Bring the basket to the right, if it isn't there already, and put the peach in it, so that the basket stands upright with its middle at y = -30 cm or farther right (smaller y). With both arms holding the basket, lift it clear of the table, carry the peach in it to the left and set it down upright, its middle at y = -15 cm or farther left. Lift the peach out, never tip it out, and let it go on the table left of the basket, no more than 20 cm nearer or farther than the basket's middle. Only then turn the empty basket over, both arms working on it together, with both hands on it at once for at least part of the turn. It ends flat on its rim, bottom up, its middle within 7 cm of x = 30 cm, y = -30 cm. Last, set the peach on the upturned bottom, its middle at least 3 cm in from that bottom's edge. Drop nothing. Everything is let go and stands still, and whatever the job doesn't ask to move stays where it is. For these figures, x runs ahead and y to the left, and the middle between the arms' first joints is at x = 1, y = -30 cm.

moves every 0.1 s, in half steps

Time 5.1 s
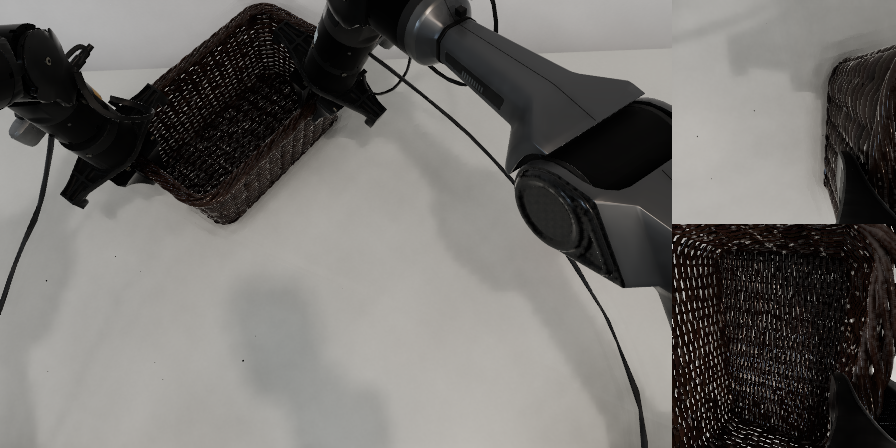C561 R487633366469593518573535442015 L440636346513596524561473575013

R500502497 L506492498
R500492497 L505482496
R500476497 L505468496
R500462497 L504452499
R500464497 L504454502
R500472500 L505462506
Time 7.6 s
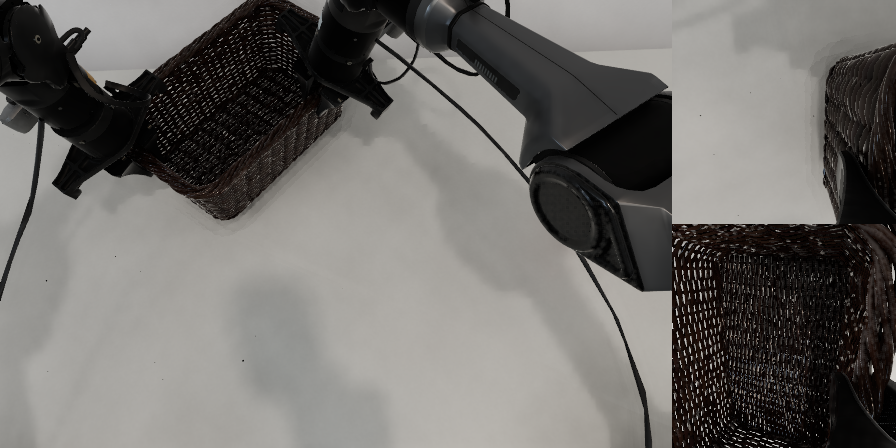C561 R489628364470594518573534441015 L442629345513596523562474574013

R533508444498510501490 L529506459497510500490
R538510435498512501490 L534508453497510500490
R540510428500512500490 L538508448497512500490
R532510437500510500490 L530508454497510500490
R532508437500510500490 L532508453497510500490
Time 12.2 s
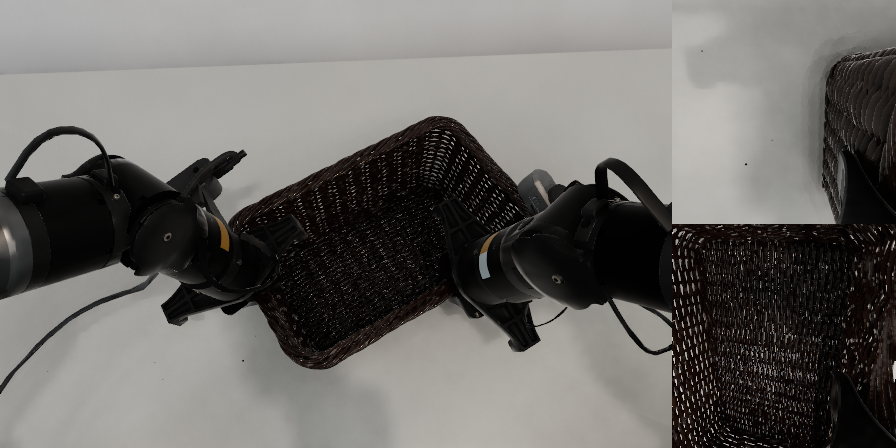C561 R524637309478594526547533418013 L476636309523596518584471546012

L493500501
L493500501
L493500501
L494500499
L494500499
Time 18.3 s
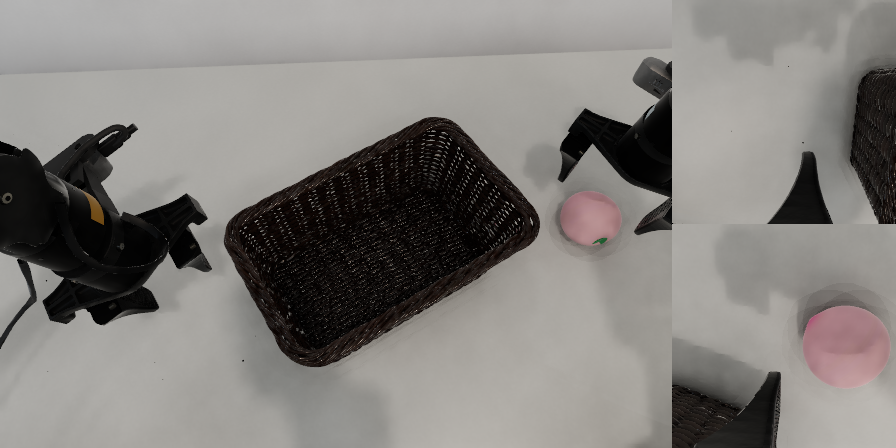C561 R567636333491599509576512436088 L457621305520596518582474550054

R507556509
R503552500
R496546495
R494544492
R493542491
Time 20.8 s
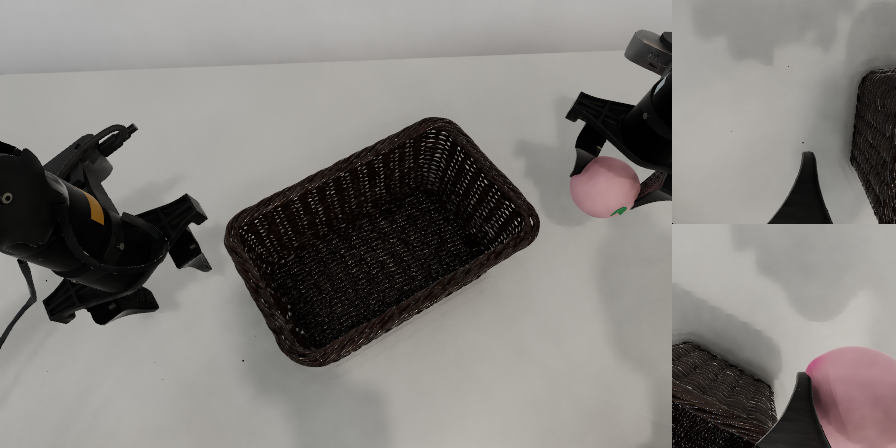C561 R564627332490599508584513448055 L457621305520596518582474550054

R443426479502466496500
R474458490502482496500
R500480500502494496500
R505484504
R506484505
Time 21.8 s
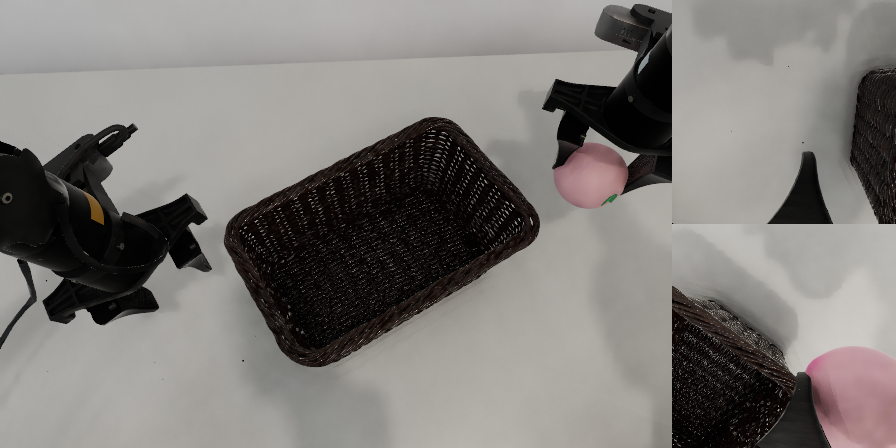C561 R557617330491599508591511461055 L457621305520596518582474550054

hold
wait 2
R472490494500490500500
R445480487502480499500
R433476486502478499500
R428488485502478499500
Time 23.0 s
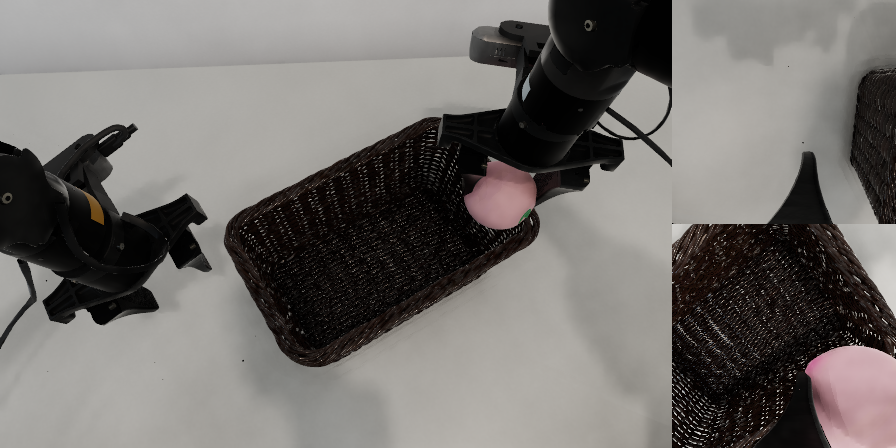C561 R534615325491599506599510487055 L457621305520596518582474550054

R418530493503478500500
R417534494503478500500
R419536494503478500500
R419540494504478499500
R421544493506476501500
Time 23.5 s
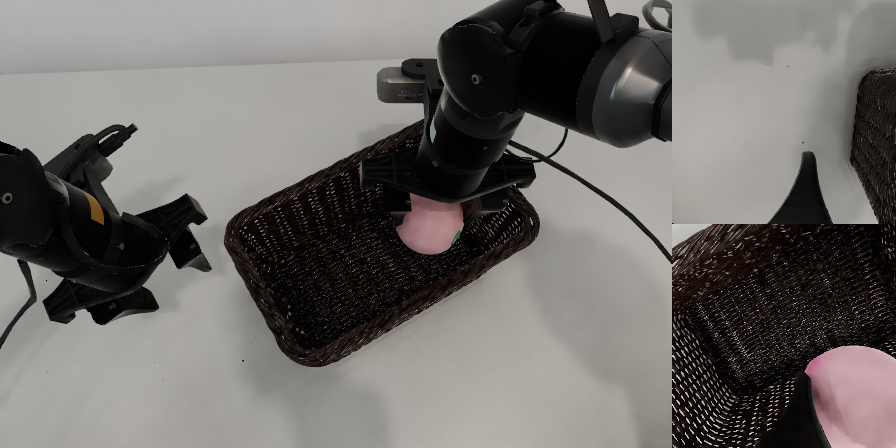C561 R517621322491599505599509505055 L457621305520596518582474550054

R424546493504478502500
R431554496504478502500
R435562498504476502500
R442562497504476502500
R459546499503482500500
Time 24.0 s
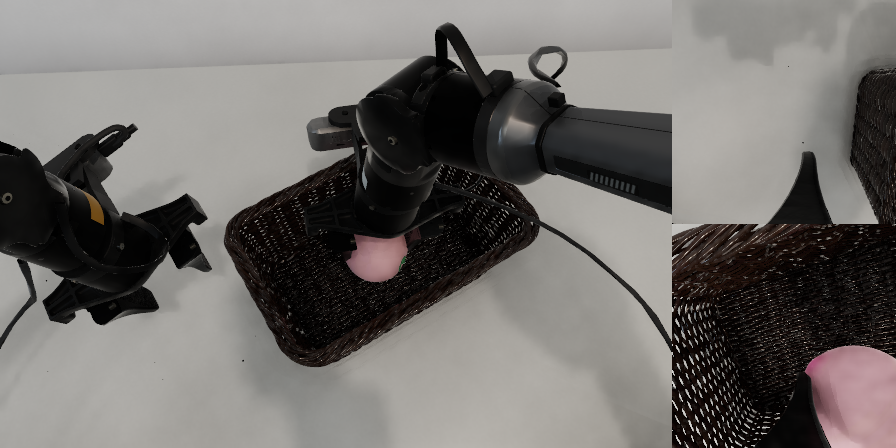C561 R503633320490599505597508522055 L457621305520596518582474550054

R474542502503490500500
R485542504502494503500
R489544506
R494544502
R498540497500498500500
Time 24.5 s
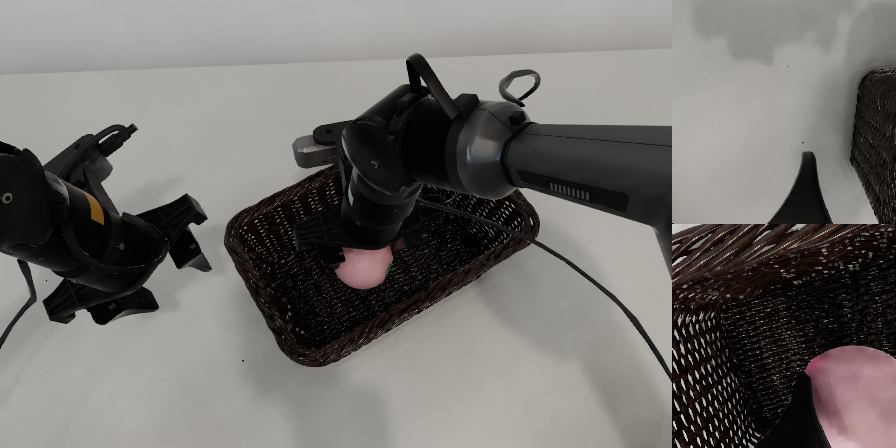C561 R501639321489599506596509526055 L457621305520596518582474550054

R499536496
R499534496499498498500
R499532496
R499532496
R501530494500496500500
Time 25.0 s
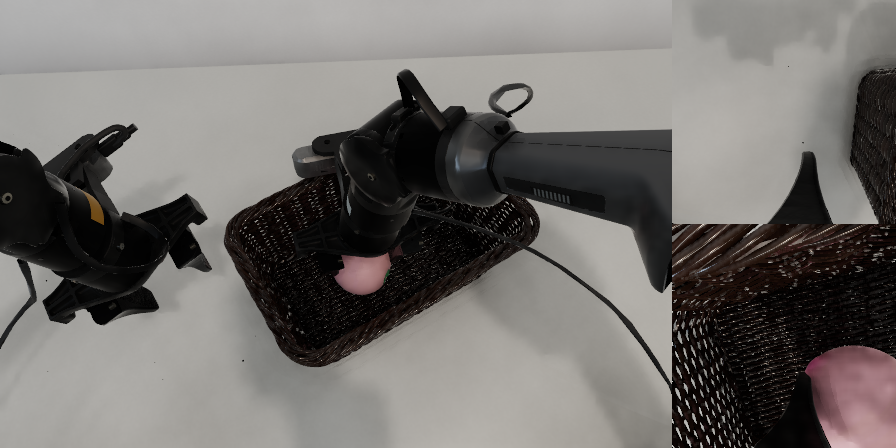C561 R500643321489599506596509526055 L457621305520596518582474550054

R501524494
R501520494
R501516494
R501516494
R502516493
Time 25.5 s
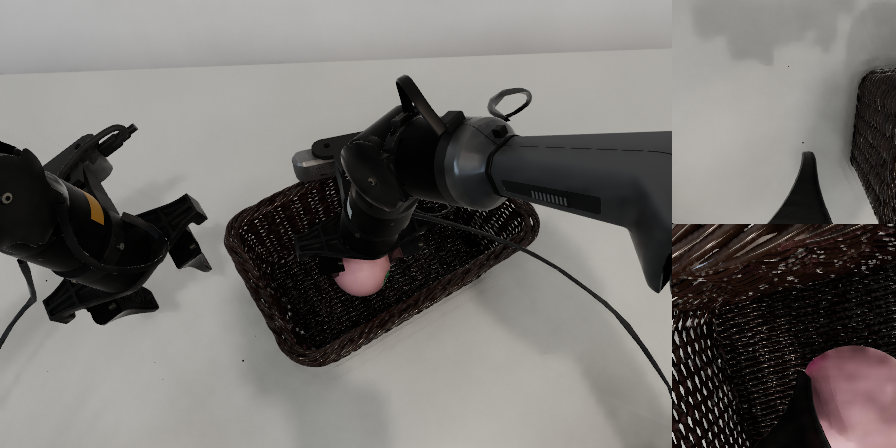C561 R500644321489599507596509528055 L457621305520596518582474550054

R502516493
R501512494
R500506497
hold
hold
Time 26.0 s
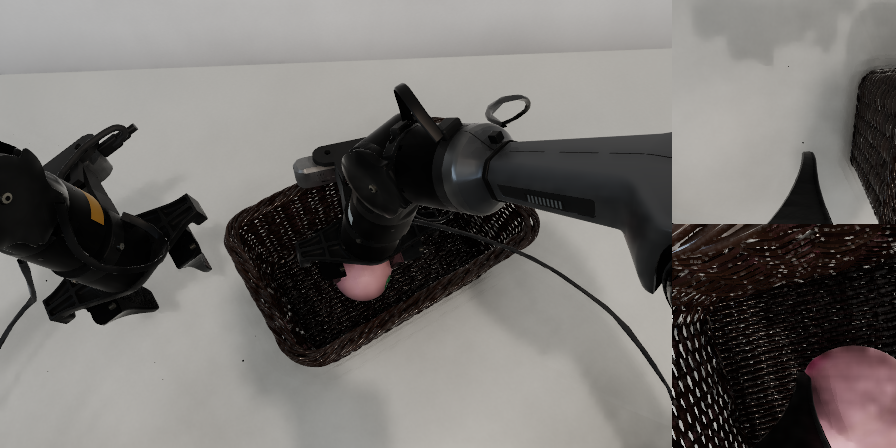C561 R500646320489599506595509528055 L457621305520596518582474550054

hold
R500500500497502500530
R500500500498500501530
R500500500500500500518
hold
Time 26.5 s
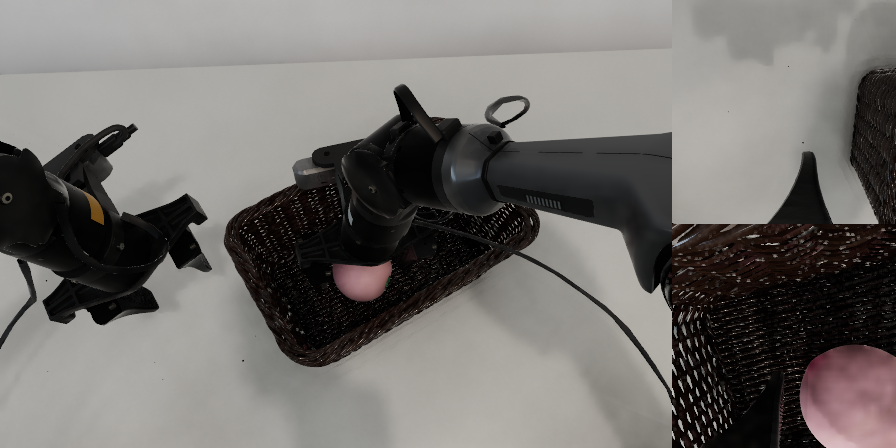C561 R500646320489599506595509529084 L457621305520596518582474550054

hold
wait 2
R504470499 L526494498
R508440497 L552486498
R511416494498500501500 L567480498
R522410506498496504500 L565496505
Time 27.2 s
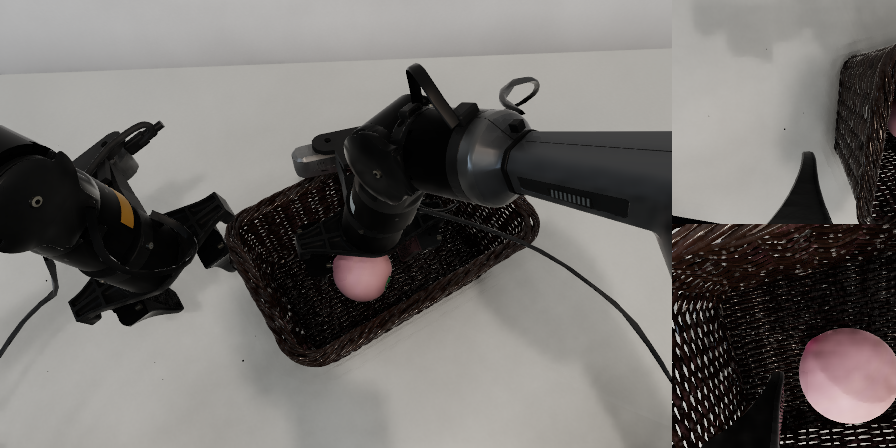C561 R501638320489599506595509529084 L465619303522596517582473550054

R535414516498492507500 L560516509
R543420522498488507500 L554530511
R552430531498488507500 L539520515
R558438536496486508500 L524506514
R564444539496486508500 L513498513
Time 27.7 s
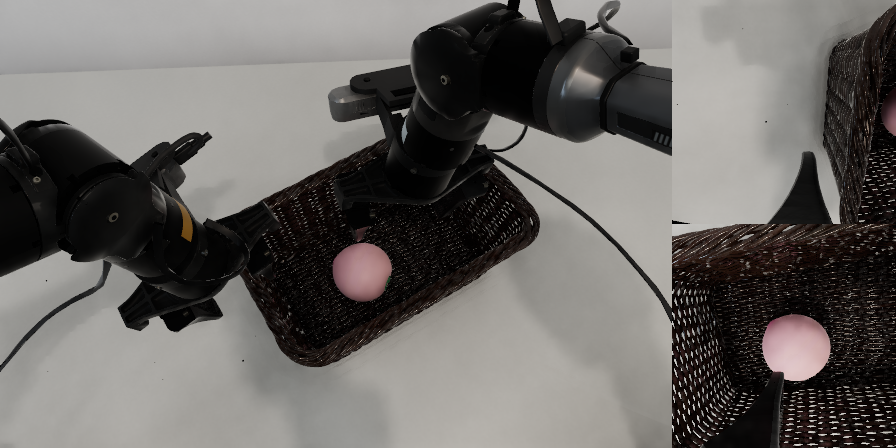C561 R511625325484599502593514535084 L472623303520597516582475551054

R566452540497486510471 L510498513
R568456541499486508471 L509498511
R569460543499486508484 L509498511
R568466546500486510500 L507498509
R566474545500488510500 L505498506
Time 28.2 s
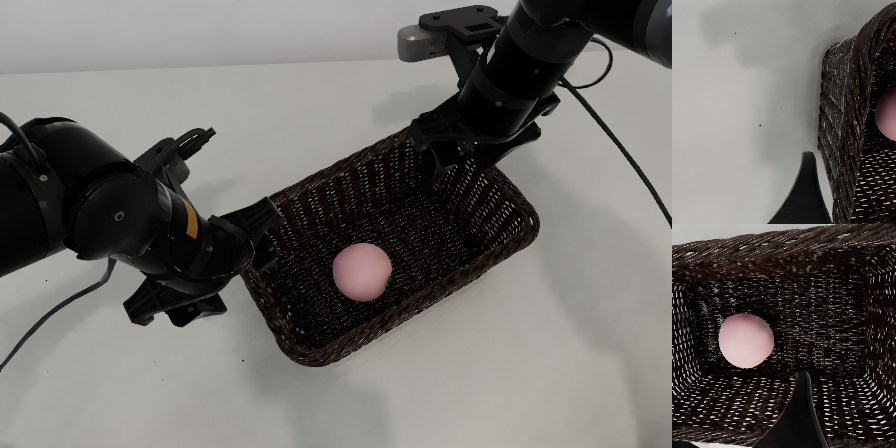C561 R525618335478598500589520542056 L473623305520596517582474550054

R559482540501488507500
R547488532501490507500
R533502523499490506500
R522512518498492504500
R515518516496494505500
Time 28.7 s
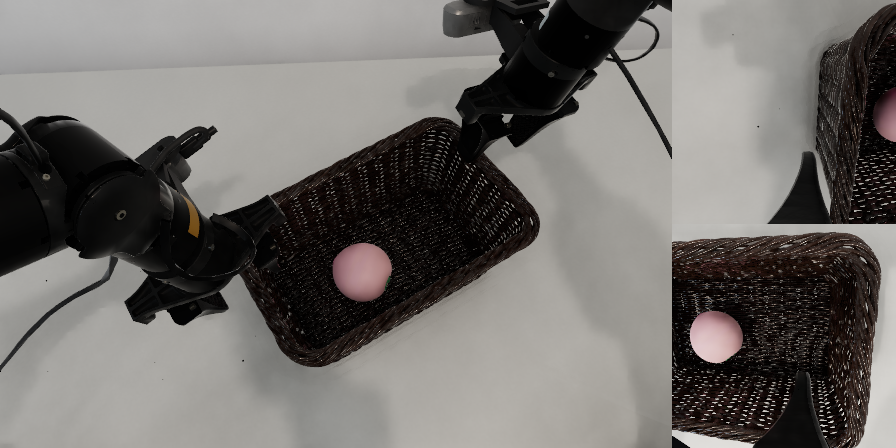C561 R533618341475597499586523546056 L473623305520596518582474550054

R513516513498494504500
R510510513498496504500
R510508513
R509508511500496503500
R510508513
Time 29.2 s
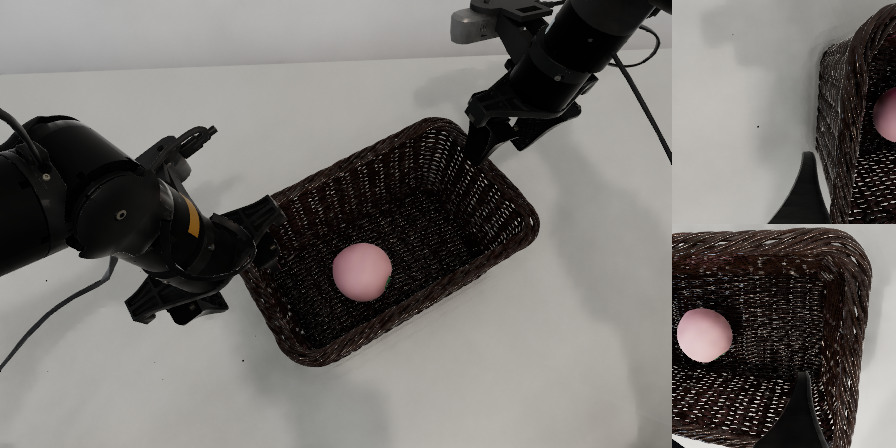C561 R535622342474596496584525548056 L473623305520596518582474550054

R509506511
R505502509
R503498508
R501496507
R501494507
R501494507
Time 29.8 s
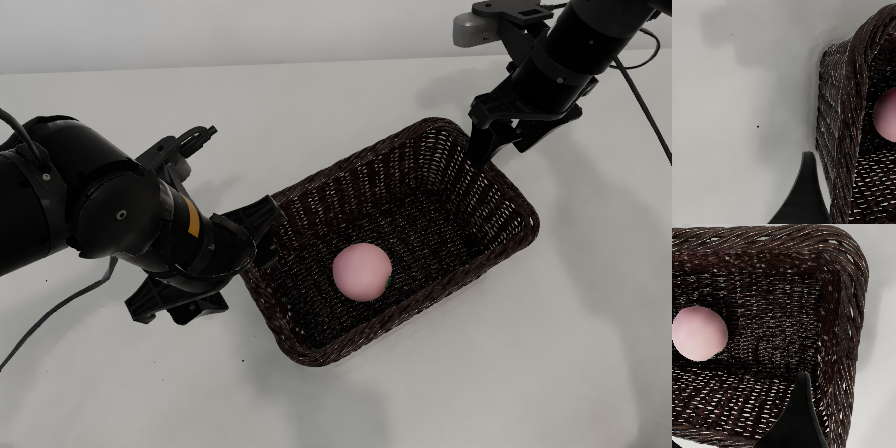C561 R536623343473596495583526549056 L473623305520596518582474550054

R501496507
R502496506
hold
hold
hold
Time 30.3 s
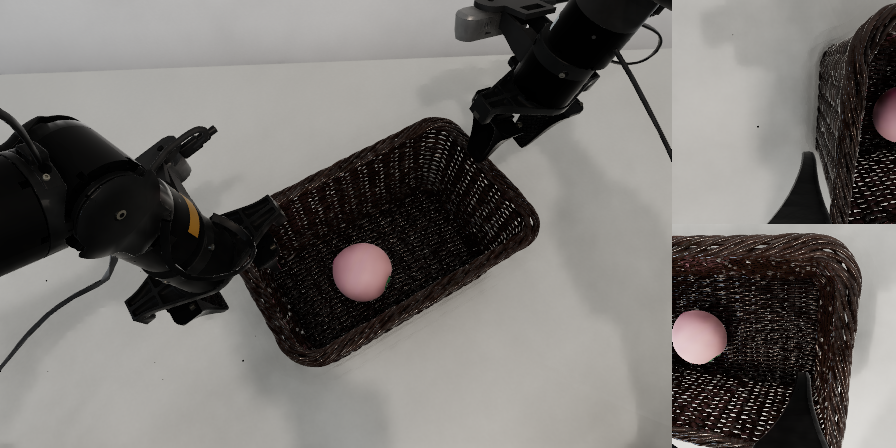C561 R536622344473596496583526549056 L473623305520596518582474550054

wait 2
R492530496 L505530506499502498500
R482558494498502501500 L510558513
R482554494 L507554509
R484548492 L504546502
R485538494 L503538500
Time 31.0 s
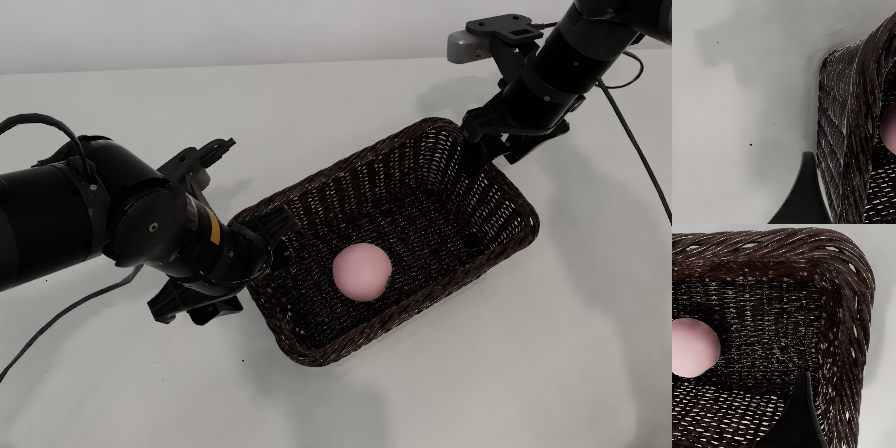C561 R535630343472596495584527547056 L475630307521596518583473549054

R485534494 L503536500
R487534493 L502536499
R489524493500498500460 L499526496497500500460
R492516493500498500460 L495516494497500500460
R495510494500498500467 L494510492497500500468
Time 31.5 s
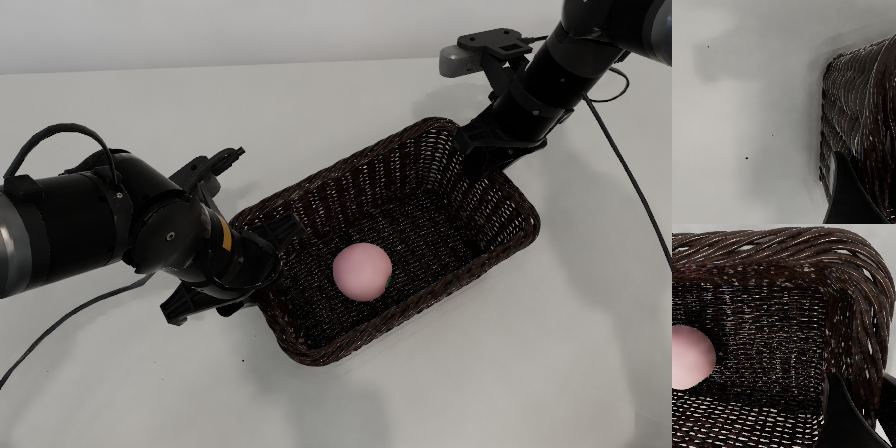C561 R534634344472596496584527548018 L476635308521596518583473548017

R495508494500498500487 L494508492496500501487
R495508491499498498495 L495506494497498500495
R495508491499498498495 L495506494497498500495
R494506492499500498495 L497506492497498500495
R495492491 L497492492
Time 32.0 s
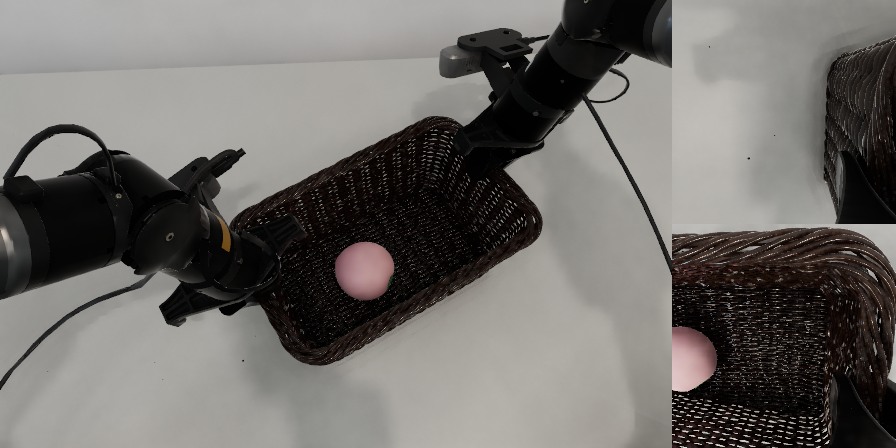C561 R534634344472596497584526548013 L476635308521596518584473548013

R497478492 L497476492
R495452491 L495452494
R498428494 L498428497
R503434500 L504436505
R505450506 L505458509
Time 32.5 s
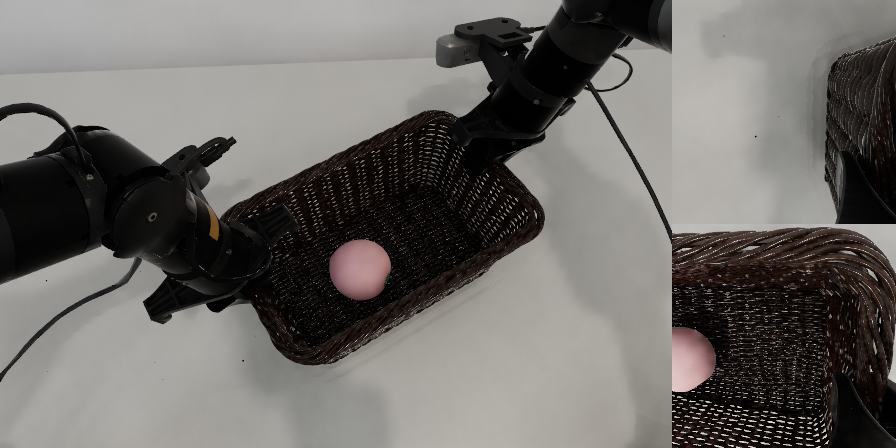C561 R532629342472596494583527548013 L475628306520597515584475549013

R505468506 L505476509
R505472506 L505480509
R505474506 L505480509
R505474506 L505480509
R503478508 L503484508
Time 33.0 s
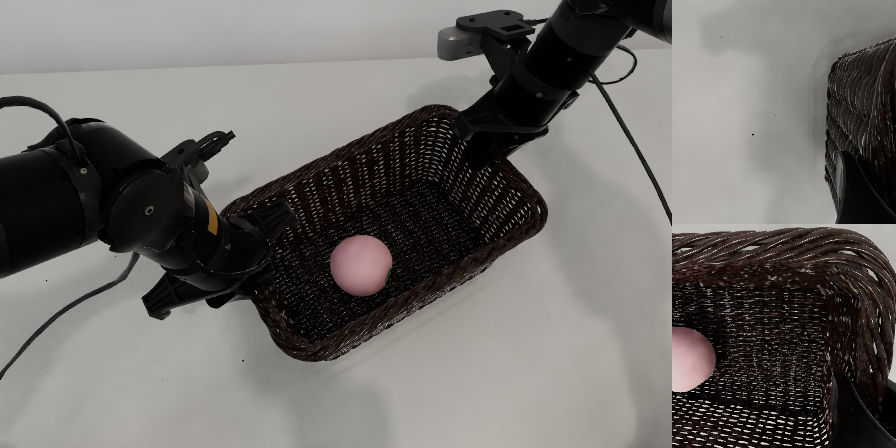C561 R533627342472596495584527548013 L475627306520597515584475548013

R504484505 L503490508
R502492503 L502494506
R500496503 L502498503
hold
hold
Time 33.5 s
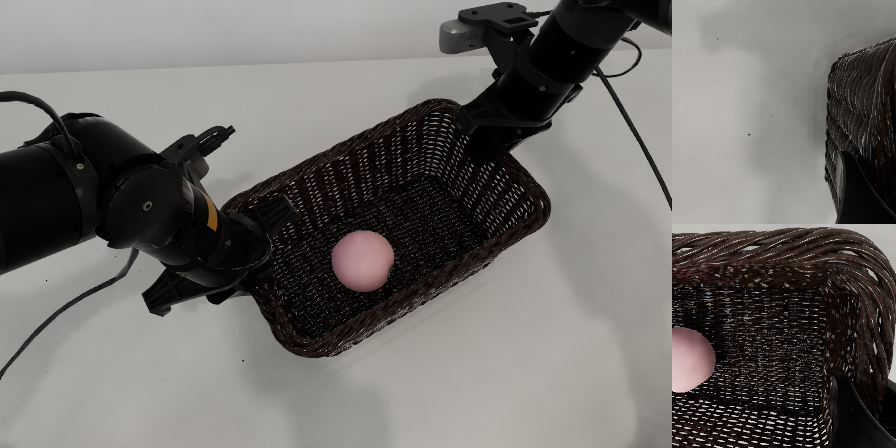C561 R533625343473596496584526548013 L476626307521597516584474548013

R488500497500504503490 L485500507500502500490
R477500493500508503490 L469500512500506500490
R462500487500514503490 L447500516501514502490
R451504480498518501490 L432504517501518502490
R442508474498520501490 L421506516498520501490
